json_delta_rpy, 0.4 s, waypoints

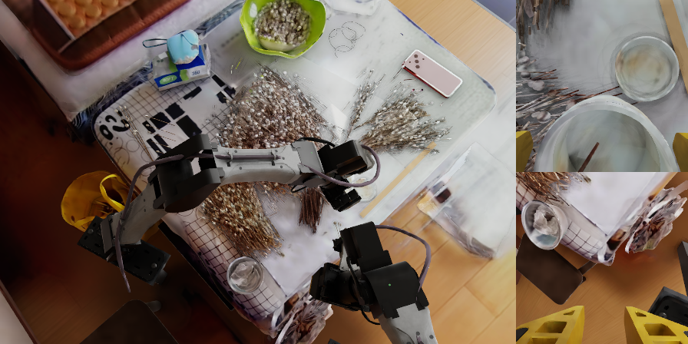R 103 -142 174, -10 34 -93, 23 -91 -36, 25. L 377 -75 55, 39 -28 -88, -58 -81 -1, 92. Camera -59 -77 1088, 33 17 -93, 45 -89 0

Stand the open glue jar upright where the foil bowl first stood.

{"right": {"position": {"x": 2.6, "y": 3.6, "z": 2.5}, "rotation": {"roll": 0.9, "pitch": 0.3, "yaw": 0.5}, "grip": 0.28}, "left": {"position": {"x": 0.1, "y": 0.1, "z": 0.0}, "grip": 0.99}}
